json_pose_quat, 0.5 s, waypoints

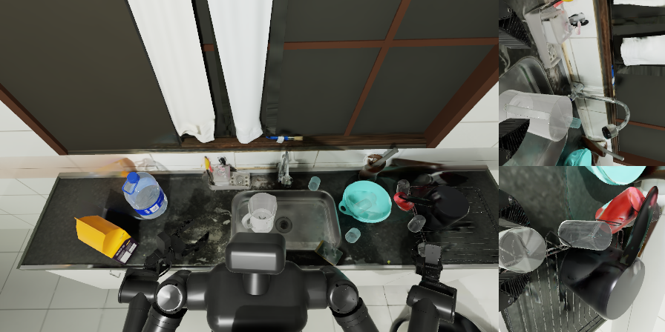R 200 -730 148, 66 -46 -59, -32 -89 34, 51. L 281 228 239, 72 -63 -29, -64 -77 8, 83. Camera -113 4 1321, 54 1 -84, -1 -100 -2
{"right": {"position": [0.200, -0.730, 0.148], "rotation": [0.226, 0.889, -0.079, 0.390], "gripper": 0.051}, "left": {"position": [0.281, 0.228, 0.239], "rotation": [0.233, 0.764, -0.249, 0.547], "gripper": 0.083}}

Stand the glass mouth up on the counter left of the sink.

{"right": {"position": [0.202, -0.722, 0.192], "rotation": [0.227, 0.889, -0.078, 0.390], "gripper": 0.009}, "left": {"position": [0.286, 0.186, 0.255], "rotation": [0.290, 0.710, -0.292, 0.571], "gripper": 0.084}}
